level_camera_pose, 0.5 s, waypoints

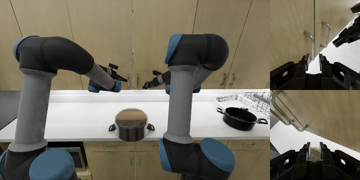R 90 427 993, -69 58 44, 71 42 57, 22. L -89 354 980, 68 49 55, 63 0 -78, 22. Camera 800, 0 41 91, 100 0 0
R522607498431558544571542557022 L478589495568549555563500422022

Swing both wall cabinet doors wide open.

R514588495430548553560500580022 L478589495568549555563500423022
